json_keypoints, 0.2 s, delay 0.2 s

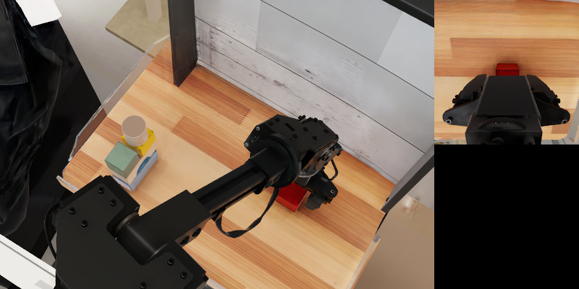R 321 -80 50, 1 -1 -100, -1 -100 1, 52. Camera 79 -120 773, 31 19 -93, 54 -84 0
{"arm": {"points": [319.8, -78.9, 169.7, 321.3, -43.8, 49.5, 320.6, -115.3, 49.9]}}

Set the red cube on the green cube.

{"arm": {"points": [322.3, -80.8, 145.0, 320.8, -44.5, 25.0, 320.0, -117.3, 25.1]}}
